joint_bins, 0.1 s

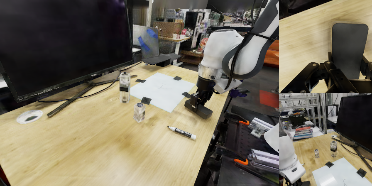R joints -1 1 1 -167 2 168 20, 333 -2 26, -1 1 -100, 39 92 0, 47. Camera 281 606 416, 46 -72 -52, -82 -57 5

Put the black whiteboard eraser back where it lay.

128 128 128 128 128 128 128 19
